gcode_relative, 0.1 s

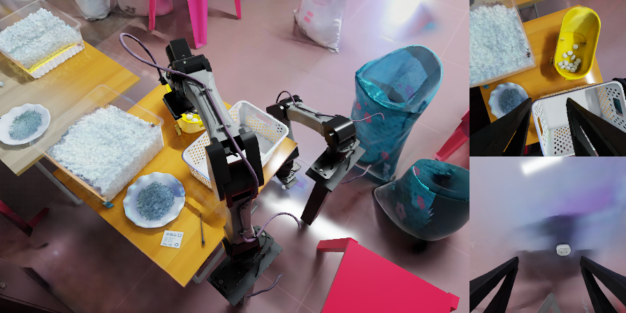R 195 -279 -464, 2 2 -100, -99 11 -1, 88. L 368 78 244, 41 -8 -91, -20 -98 -1, 49. Camera -156 429 961, 36 -39 -84, -74 -68 0

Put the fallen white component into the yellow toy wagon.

T1 G91 G1 X0.5 Y-0.3 Z0.1 A0.0 B0.0 C0.0 S89.6
T2 G91 G1 X0.0 Y0.0 Z0.0 A0.0 B0.0 C0.0 S49.1
